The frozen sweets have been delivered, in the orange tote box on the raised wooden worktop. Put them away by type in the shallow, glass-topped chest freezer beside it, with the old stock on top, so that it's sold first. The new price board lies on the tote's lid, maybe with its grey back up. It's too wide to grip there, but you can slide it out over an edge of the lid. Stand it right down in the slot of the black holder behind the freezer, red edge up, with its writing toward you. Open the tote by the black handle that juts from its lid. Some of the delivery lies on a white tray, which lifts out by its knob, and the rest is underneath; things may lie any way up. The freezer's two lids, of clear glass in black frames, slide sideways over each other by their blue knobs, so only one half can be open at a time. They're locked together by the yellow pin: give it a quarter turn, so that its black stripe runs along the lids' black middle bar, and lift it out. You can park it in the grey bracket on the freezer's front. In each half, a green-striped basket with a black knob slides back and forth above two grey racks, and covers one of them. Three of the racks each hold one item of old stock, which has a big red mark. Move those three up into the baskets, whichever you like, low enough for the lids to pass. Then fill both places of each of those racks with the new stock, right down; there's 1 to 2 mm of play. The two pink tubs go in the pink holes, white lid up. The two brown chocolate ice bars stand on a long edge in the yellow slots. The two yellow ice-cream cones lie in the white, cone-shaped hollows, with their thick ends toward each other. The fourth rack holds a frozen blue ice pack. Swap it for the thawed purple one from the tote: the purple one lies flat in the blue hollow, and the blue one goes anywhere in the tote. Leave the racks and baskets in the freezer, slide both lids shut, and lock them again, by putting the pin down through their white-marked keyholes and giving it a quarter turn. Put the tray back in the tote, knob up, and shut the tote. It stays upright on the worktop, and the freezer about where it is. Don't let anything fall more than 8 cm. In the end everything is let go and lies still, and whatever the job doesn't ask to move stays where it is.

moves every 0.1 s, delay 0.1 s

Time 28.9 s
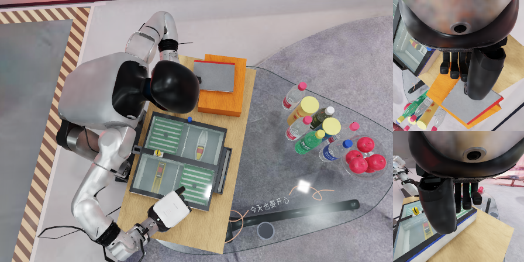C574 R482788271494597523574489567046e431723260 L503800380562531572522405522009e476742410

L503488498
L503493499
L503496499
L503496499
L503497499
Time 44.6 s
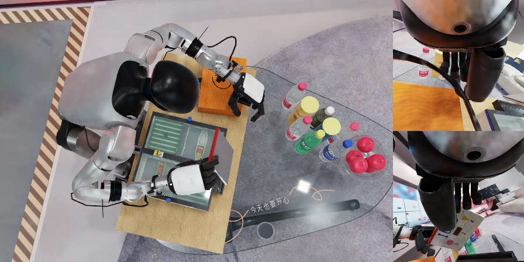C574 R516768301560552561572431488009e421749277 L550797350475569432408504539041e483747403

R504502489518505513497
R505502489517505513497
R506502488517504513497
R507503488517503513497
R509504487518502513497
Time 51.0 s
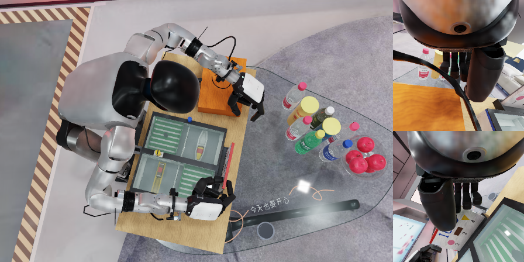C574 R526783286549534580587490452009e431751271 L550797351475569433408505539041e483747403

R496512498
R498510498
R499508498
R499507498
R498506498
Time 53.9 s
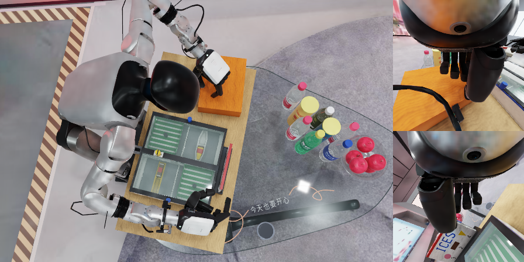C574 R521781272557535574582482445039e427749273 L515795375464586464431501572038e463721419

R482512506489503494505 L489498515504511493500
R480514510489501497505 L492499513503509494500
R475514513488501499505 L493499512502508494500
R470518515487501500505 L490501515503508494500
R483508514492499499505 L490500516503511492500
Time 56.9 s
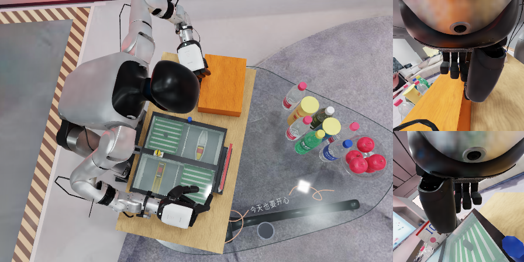C574 R508789277562548562578467447039e418750282 L505800387502600493504507600038e462727419

R500500500500500500505 L496502502
R500500500500500500505 L498502501
R500500500500500500505 L499501500
R500500500500500500505
R500500500500500500505
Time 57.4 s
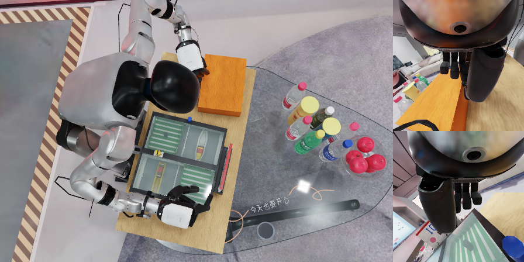C574 R508789277562548562578467447039e418750282 L503801388501600493503507600038e462727418

R500500500500500500505
R500500500500500500505 L500507499
R500500500500500500505 L500514499
R500500500500500500505 L499520500
R500500500500500500505 L496522502
R500500500500500500505 L495515503
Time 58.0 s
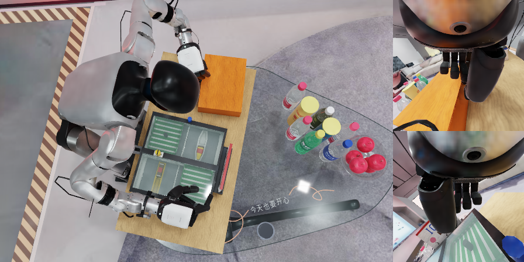C574 R508789277562548562578467447039e418750282 L505806387502600492502508600038e462731417

R500500500500500500505 L494508503e505500500
R500500500500500500505 L496502502501501501464e504496501
R500500500500500500505 L499501501501500501464
R500500500500500500505 L501501500500500500495
R500500500500500500505
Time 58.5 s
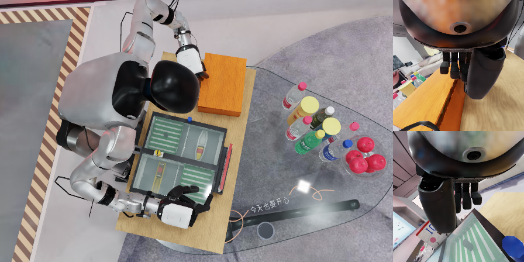C574 R508789277562548562578467447039e418750282 L503808387501600492502508600001e463733417

R500500500500500500505
R500500500500500500505 L498500500
R500500500500500500505 L498492500500501496500
R500500500500500500505 L498484500499501492500
R500500500500500500505 L503474499498500487500
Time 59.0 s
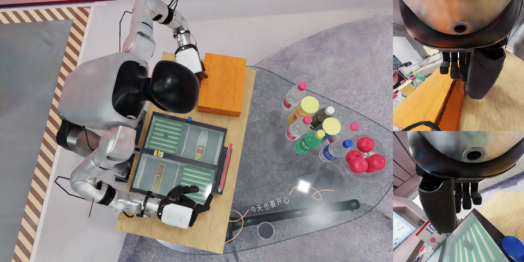C574 R508789277562548562578467447039e418750282 L501807388502600493504507600001e462731417

R500500500500500500505 L508469497497500483500
R500500500500500500505 L511463496496500481500
R500500500500500500505 L514458495495501478500
R500500500500500500505 L518455494495501478500
R500500500500500500505 L521454494495500477500e492484501
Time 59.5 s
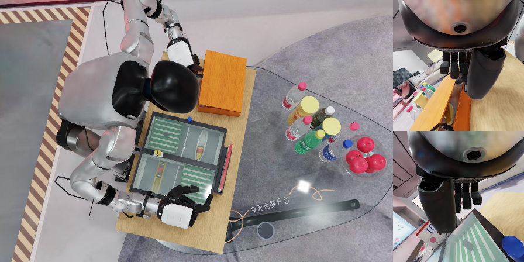C574 R508789277562548562578467447039e418750282 L500794388524597490506509599001e455723419

R500500500500500500505 L524454494496500478500e495485501
R500500500500500500505 L527454494496500478500
R500500500500500500505 L530455494496500479500
R500500500500500500505 L530458494496499481500
R500500500500500500505 L528462495496499484500
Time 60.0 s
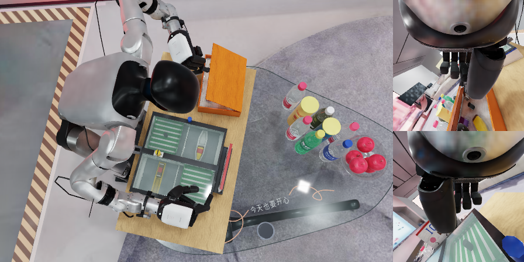C574 R508789277562548562578467447040e418750282 L509777387548586486509511599001e453718419

R500500500500500500505 L528463494497499485500
L530465494497500486500
L532467494498500486500
L534470495498499487500
L535472495498499488500
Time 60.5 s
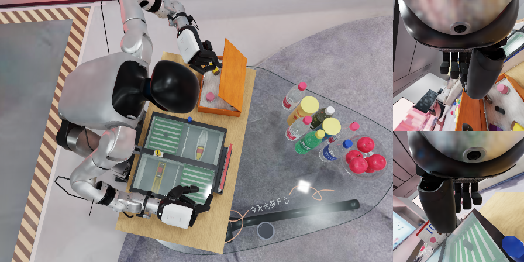C574 R508789277562548562578467447040e418750282 L520765385563576485510511599001e455718419

L537474495498499489500
L537476495498499490500
L538480496498498492500
L538484496498498493500
L538487497498498494500
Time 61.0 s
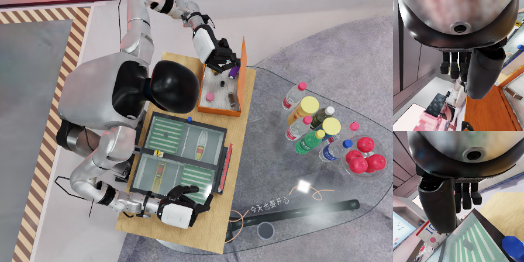C574 R508789277562548562578467447040e418750282 L536757383573567484511511599001e463721419

L537491498499497495500
L534496499499497497500
L531499501500497498500
L521501503500497499500
L517502503
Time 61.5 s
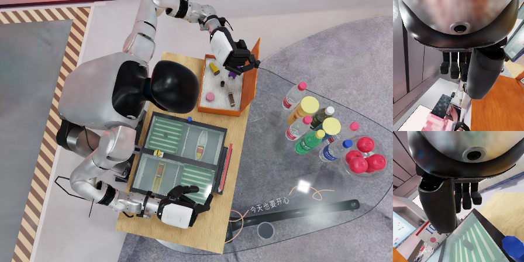C574 R508789277562548562578467447040e418750282 L550755380577562484510513599001e472726417

L516502502
L516501501500497499500
L511499502
L510499502
L512497501
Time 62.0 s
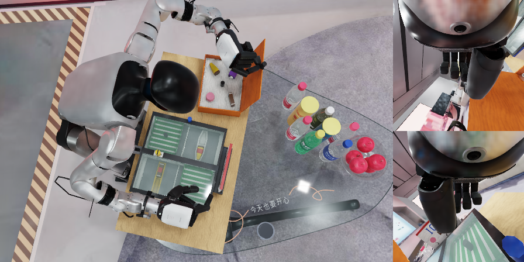C574 R508789277562548562578467447040e418750282 L554758380576563486509511599001e475729416

L512497500
L511496500
L511496500
L509496500
L506495500
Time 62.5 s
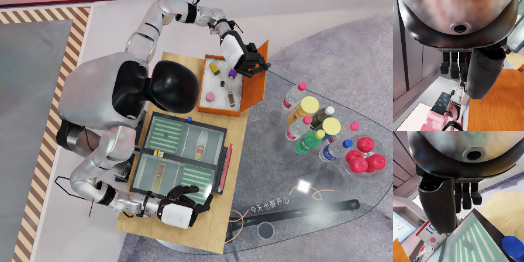C574 R508789277562548562578467447040e418750282 L558759380577563486508511599001e478731414

L504494500
L505491500499499497500
L505491500498499497500
L505491500498499497500
L504491500
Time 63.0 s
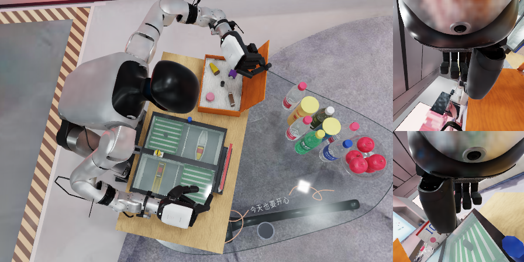C574 R508789277562548562578467447040e418750282 L558759380576563487508512599001e478731414

L503492500
L502494500
L501497500
L501498500
hold
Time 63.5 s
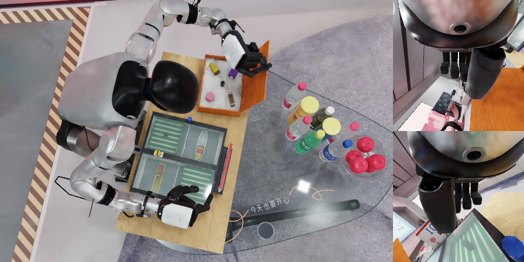C574 R508789277562548562578467447040e418750282 L559758380578562486508512599001e478731414

hold
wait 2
R488498509497499504500 L491496499499500502500
R476496518495497508500 L482492498498500503500
R472494522492496509500 L478489497498500504500
R476489523492496507496 L478491489494500504500
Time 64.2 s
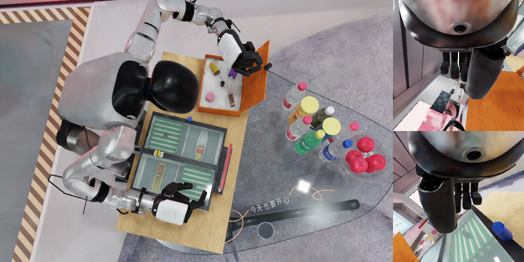C574 R500789282556556561582472450040e412744284 L553758381574566487506513599001e474728416

R474490524491496508500 L475500484491499507500
R474491523491496508500 L473507483490499509500
R474490525492495508500 L471510484490499510500
R473490526492495508500 L469512484490499511500
R473491526493495508500 L469515485491499512500
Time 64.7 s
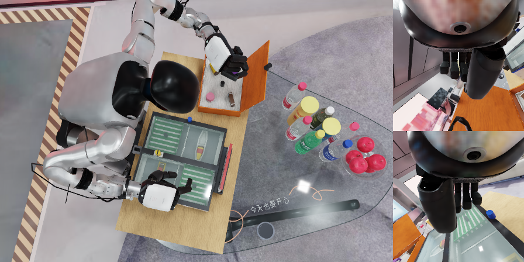C574 R487786292544569557588479457040e404730292 L541760375565573479501527596001e466724419

R475490528494494507495 L468515484491499512500
R476488531495493507495 L467517484491499513500
R477487531496493506500 L467518485492499513500
R479484533497491504500 L465520484492500514500
R480483534498490503500e504468523 L463521484492500515500
